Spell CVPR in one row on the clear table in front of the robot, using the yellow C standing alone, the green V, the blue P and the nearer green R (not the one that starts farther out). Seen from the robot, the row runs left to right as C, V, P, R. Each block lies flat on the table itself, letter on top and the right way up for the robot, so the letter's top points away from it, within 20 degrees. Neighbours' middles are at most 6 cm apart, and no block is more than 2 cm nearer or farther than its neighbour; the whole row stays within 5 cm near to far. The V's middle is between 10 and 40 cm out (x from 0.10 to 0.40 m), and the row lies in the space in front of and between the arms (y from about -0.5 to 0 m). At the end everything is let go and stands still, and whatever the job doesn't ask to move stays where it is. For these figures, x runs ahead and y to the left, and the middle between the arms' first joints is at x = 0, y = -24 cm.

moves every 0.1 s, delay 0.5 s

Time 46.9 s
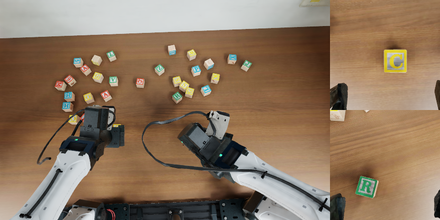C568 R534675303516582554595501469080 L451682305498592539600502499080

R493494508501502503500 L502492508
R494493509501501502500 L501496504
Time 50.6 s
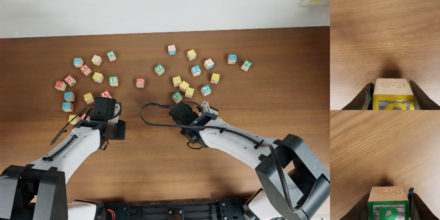C568 R530693308517594528587498451029 L452694311500596529600500498029

R500491502 L501491503
R499491502 L501491503
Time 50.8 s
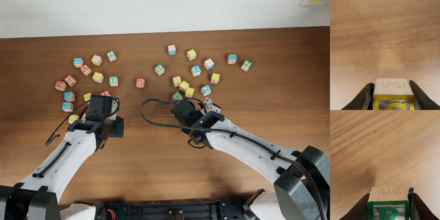C568 R529684309513593533587505451029 L452685313501593536600499498029

R499491502 L501492503
R499492502 L501492503
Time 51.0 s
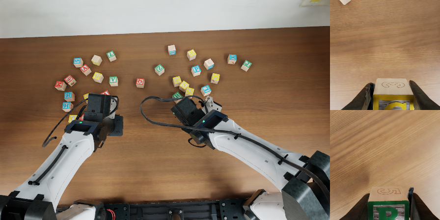C568 R528682310512593535587507451029 L452682314502592538600499498029

R499494502 L501495502
R500497501 L500497501
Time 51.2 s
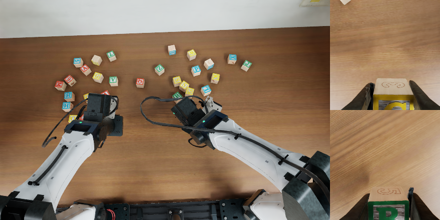C568 R528682309512593534587507451029 L452682314502592538600499498029

hold
hold
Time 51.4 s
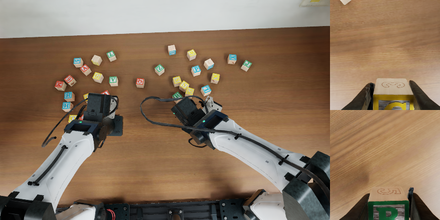C568 R528681309512593534587507451029 L452682314502592538600499498029

hold
R492500498499495499490
